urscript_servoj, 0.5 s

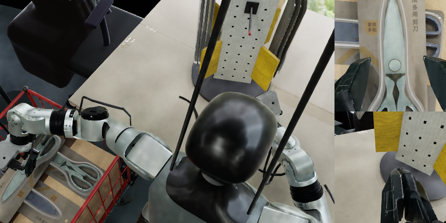R joints -37 -27 23 -36 41 51 3, 289 45 148, 52 83 -20, 85 -52 6, 0. L joints -24 64 136 40 -10 19 79, -127 480 16, -50 2 -86, -9 99 8, 59. Camera -213 -34 870, 44 27 -86, 52 -86 0
servoj([-0.6449, -0.4770, 0.4019, -0.6272, 0.7179, 0.8883, 0.0606]) # right
rq_move(255) # right
servoj([-0.4196, 1.1084, 2.3740, 0.7033, -0.1677, 0.3339, 1.3849]) # left
rq_move(73) # left

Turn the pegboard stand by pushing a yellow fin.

servoj([-1.0504, -0.6124, 0.2934, 0.4410, 0.6229, 0.4146, 0.8621]) # right
rq_move(70) # left
